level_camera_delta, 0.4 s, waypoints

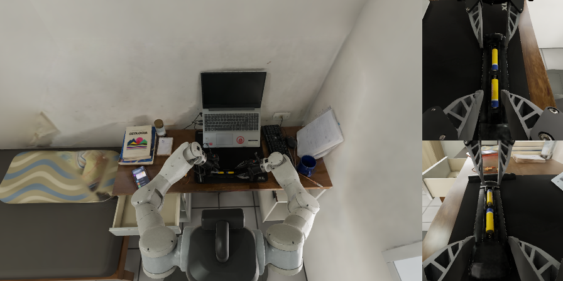R 152 1221 603, -85 53 1, 2 1 100, 47. L 34 1185 607, 58 82 1, 0 1 -100, 25. Camera 1239, 0 83 56, 100 0 0

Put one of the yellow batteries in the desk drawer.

R500500500500500500478 L507524497499500500492
